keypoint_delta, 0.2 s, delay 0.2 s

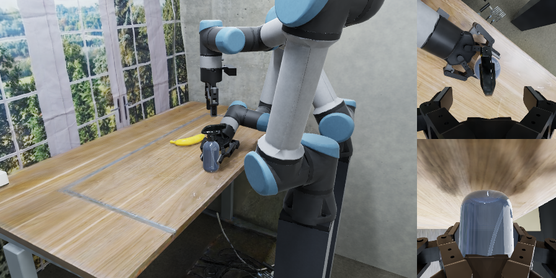R 8 494 1087, -41 47 -78, 88 0 -47, 59. L 10 308 1088, 1 100 0, 15 0 -99, 85. Camera 541, 0 36 93, 100 0 0

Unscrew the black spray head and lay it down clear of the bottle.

R500500500535500481465500519 L499519501498500523501501472
